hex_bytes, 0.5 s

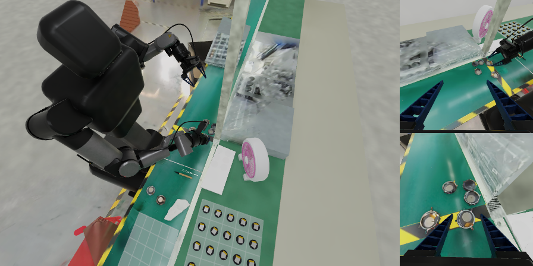R 26 933 526, 41 71 57, 81 -1 -58, 65. L -6 730 802, 59 59 -55, -68 0 -73, 101. Camera 962, 0 86 51, 100 0 0

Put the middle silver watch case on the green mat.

7A37F786980380680757C800800800800800800000
